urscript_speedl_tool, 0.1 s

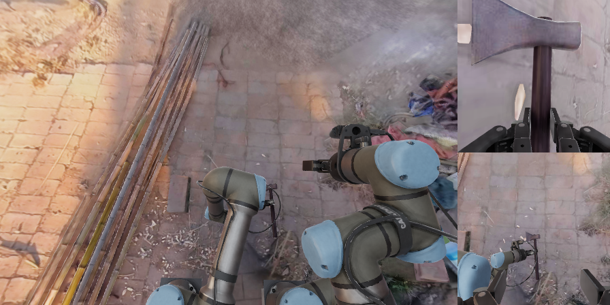R 274 571 295, 0 89 46, 100 2 -4, 87. L 250 1287 415, 66 72 23, 74 -67 -4, 26. Camera 1353, -1 86 52, 100 1 0

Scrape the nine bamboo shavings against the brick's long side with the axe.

speedl(in_tool([0.000, 0.000, 0.000, 0.00, 0.00, 0.00]), a=5) # right
rq_move(1) # right
speedl(in_tool([0.020, -0.100, -0.089, 0.01, 0.05, -0.03]), a=5) # left
rq_move(254) # left
